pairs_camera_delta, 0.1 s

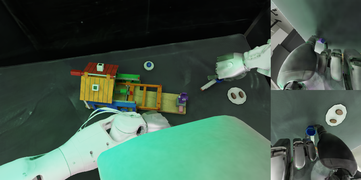R 348 -53 846, 10 14 99, 97 20 -13, 34, tips -48 -73 199, -46 -118 200, -25 -78 97, -5 -81 92, 14 -86 82. L 118 189 778, 35 62 70, 60 -72 35, 30, tips -47 75 196, -46 113 196, -27 76 99, -5 78 94, 13 84 84. Camera 799, 0 -42 -91

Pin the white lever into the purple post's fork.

R: position x=+0 y=+0 z=+0 rotation rx=+0.0 ry=-0.1 rz=+0.0 grip=-17 thumb thumb_x=+0 thumb_y=+0 thumb_z=+0 middle middle_x=+0 middle_y=+0 middle_z=+0 | L: position x=+3 y=+1 z=-1 grip=-13 thumb thumb_x=+3 thumb_y=+6 thumb_z=-2 index index_x=+2 index_y=-5 index_z=-2 little little_x=+0 little_y=+0 little_z=+0
